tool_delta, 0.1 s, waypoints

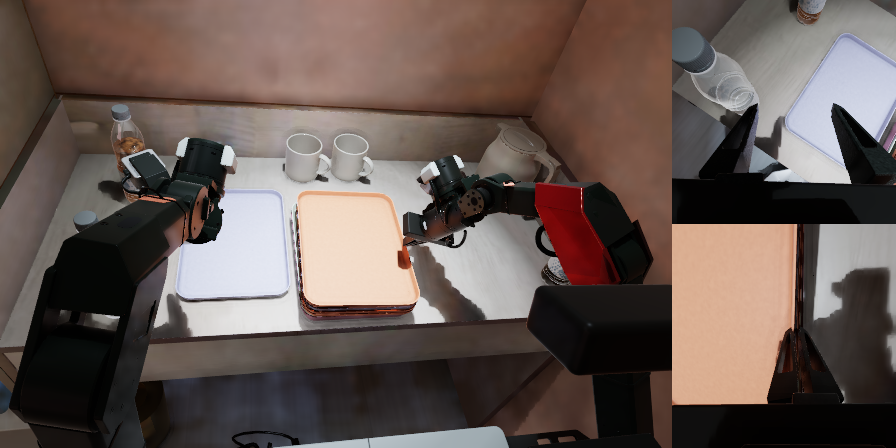R 240 629 592, -30 89 34, 95 28 10, 2. L -200 513 465, -48 69 54, 74 -2 67, 69. Camera 719, 10 71 70, 99 -14 0

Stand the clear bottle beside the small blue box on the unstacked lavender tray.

R500500499500500500498 L523454484511510492501
